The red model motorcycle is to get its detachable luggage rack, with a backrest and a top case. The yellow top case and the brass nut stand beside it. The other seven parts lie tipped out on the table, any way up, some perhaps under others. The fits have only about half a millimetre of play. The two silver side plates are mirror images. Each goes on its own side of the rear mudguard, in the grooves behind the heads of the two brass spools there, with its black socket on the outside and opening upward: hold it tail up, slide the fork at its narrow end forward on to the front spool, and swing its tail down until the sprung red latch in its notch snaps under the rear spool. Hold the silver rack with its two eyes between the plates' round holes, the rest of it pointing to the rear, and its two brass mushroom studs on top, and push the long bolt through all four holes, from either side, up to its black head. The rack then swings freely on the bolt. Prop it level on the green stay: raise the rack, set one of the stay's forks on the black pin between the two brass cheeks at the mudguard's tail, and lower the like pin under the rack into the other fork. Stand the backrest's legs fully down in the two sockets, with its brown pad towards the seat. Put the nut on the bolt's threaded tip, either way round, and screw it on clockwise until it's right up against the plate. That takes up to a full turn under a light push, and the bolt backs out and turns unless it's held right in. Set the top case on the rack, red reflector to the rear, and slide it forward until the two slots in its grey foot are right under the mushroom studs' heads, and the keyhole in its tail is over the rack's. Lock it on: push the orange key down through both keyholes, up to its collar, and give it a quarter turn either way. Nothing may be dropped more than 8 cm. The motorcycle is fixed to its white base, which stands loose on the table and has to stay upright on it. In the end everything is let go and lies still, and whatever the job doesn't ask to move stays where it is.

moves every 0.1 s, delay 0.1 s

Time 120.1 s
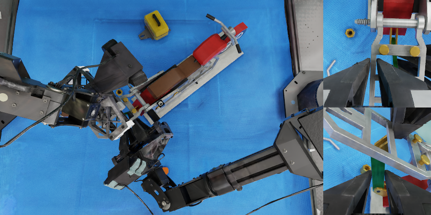C579 R484641272451523584569451553014 L480634277528592527565502424006

L499503499502501498495
L500503498
L500505499502501499495
L500507498
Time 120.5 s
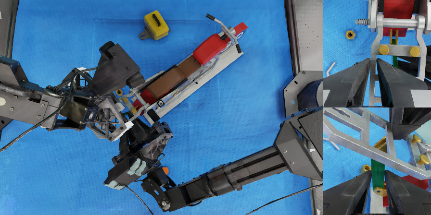C579 R484641272451523584569452553014 L480634277530591528565502424006

L500507498
L500500500500500500495
hold
hold
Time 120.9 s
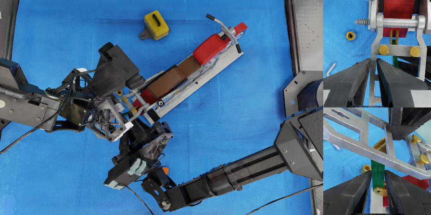C579 R484641272451523584569452553014 L480635277530591529565503424006

hold
R501499500499501500514
R500499500499501500506
hold
R498496500
R498496499 L500501500
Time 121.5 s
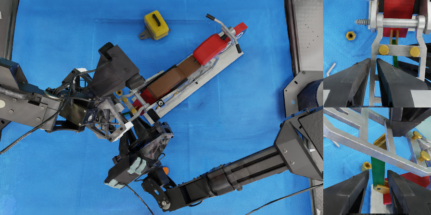C579 R484642272452525584570452553020 L480635277530591529565503424006

R498496499 L500502500
R498496500 L500503500
R498496500 L500504500
R499496500 L500505500
R499497500 L499506500
R499497500 L499506500
R499497500 L499507500
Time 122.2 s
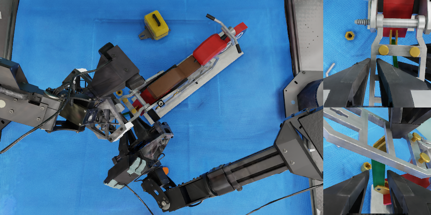C579 R484642272452524584570452553020 L480635277531591529565502424006

R499497500 L499507500
R499497500 L499507500
R499498500 L499506500
L499506500
R499498501 L499506500
R499498501 L499506500
R500500500 L500500500
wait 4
R502501497
R503500495
R503500493
R504500491
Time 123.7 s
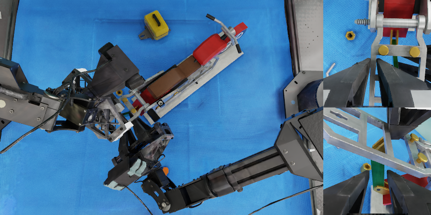C579 R484641272452523585570452553020 L480635277530591529565503424006

R505501490
R506501490 L500501500
R506502488
R507502486 L500502500
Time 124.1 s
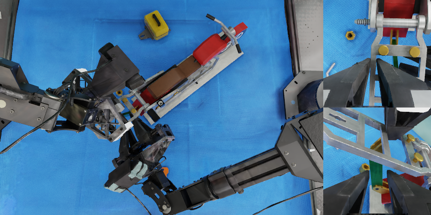C579 R485640271453522585571452552020 L480635277530591529565503424006

R507501486 L500502500
R507502486 L500502500501500500495
R508501486 L500503500
R508501486 L500503500
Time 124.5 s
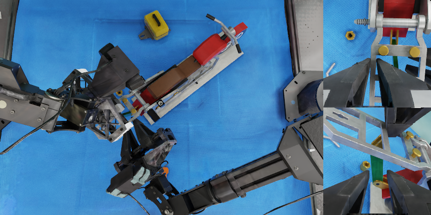C579 R486640269453522585571452552020 L480635277530591529565503424006

R507500486 L500503500
R507500486 L500503500501500501495
R507499487 L500504500
R506499489 L500503500
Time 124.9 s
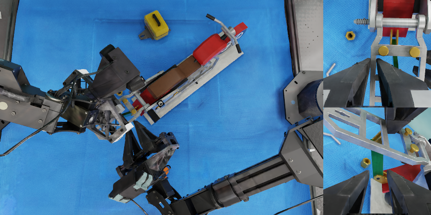C579 R487640267453522585570451552020 L480636277530591530564504423006

R505500491 L500503501
R500500500500500500500 L500500500
R500500500
hold
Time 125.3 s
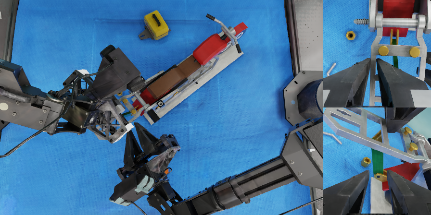C579 R487639266452521585571452552020 L480636277529591530564504424006

R502503499
R502503499
R502503499
R502503499 L500501500500500500514
R502503499 L500501500500500500513
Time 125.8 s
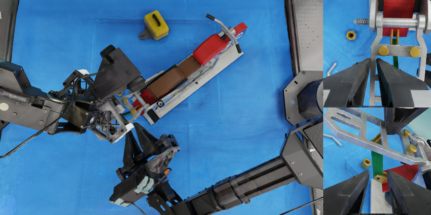C579 R488639266453522585571452552020 L480636277529591530564505424008

R501502499 L500500500500500500510
R501502499
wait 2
L496488495
L493477492
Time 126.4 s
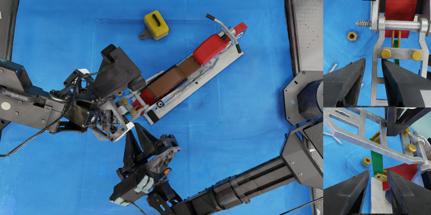C579 R488639266453522585571452552020 L480636277528591531565505424017

L490472495495490496500
L489473499490481494500
L489486507486471492507
L491495514484466491507
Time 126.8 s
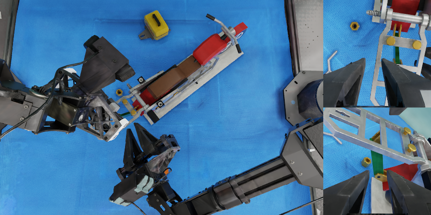C579 R488640266453522585571452552020 L477628276527592527578495438020

L491504518483463492508
L490510518484463494505
L490515518484462496506
L489519517485462497500
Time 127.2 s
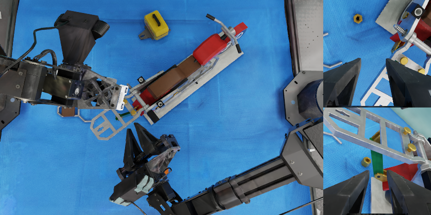C579 R488640266453522585571452552020 L475630282525594522595480477028

L489524517485461499500
L489528516486461501500
L488534516487461504500
L487540516487462506500
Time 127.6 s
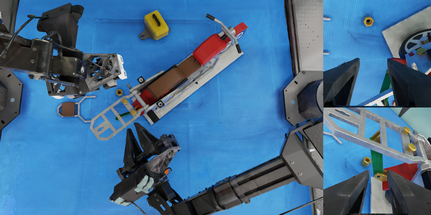C579 R488640266453522585571452552020 L472638289517597514592479534031

L487543515488461507500
L487545515489460508500
L489547512490462509500
L491547510491464509500
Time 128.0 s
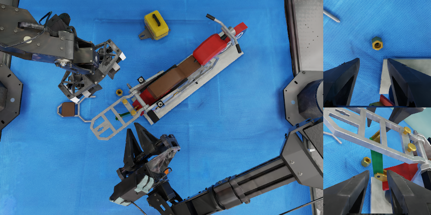C579 R488640266453522585571452552020 L470652295505600506566492575031

L497538503494476507500
L502528497496488505500
L503515494498496502500
L502506495
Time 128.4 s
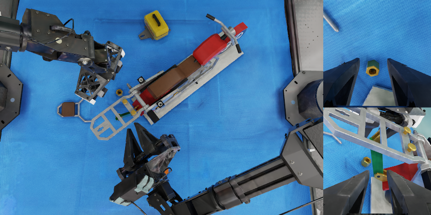C579 R488640266453522585571452552020 L470663296498600502549499587031

L501502496
L499501496
L499501496
L500501496
L499501497
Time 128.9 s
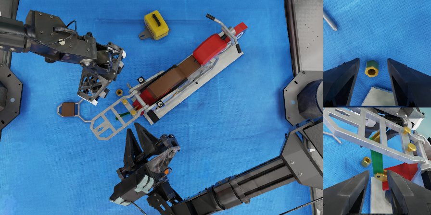C579 R488640266453522585571452552020 L470663296498600501548500588031

hold
hold
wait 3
L503505497501496500500
L507510495501491501500
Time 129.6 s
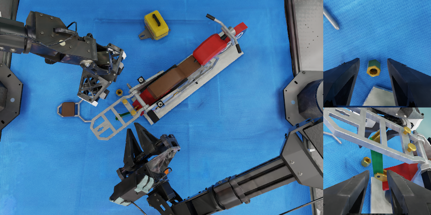C579 R488640266453522585571452552020 L470663295498600501546500589031

L507508496501493500500
L508507497
L509507498
L509507498
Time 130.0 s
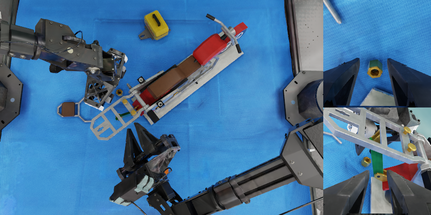C579 R488640266453522585571452552020 L473667293497600502540500591031

L508506497
L506504498
L506503498
L506504499
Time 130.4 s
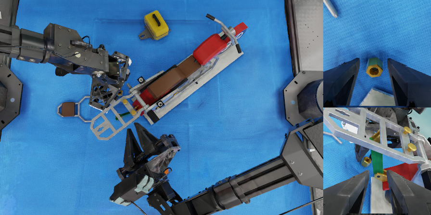C579 R488640266453522585571452552020 L474669292497600502540500591031

L506505498
L506503498
L504501499
L503500500
